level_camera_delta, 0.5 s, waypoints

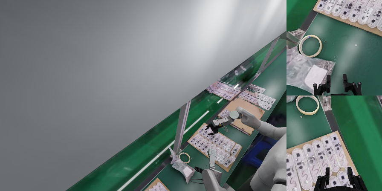R 546 993 768, -56 83 5, -32 -27 91, 40. L 399 1029 469, 10 83 56, 94 10 -32, 27. Camera 1139, 0 62 78, 100 0 0

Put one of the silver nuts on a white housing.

R418533417516441468474 L578516453476561507487
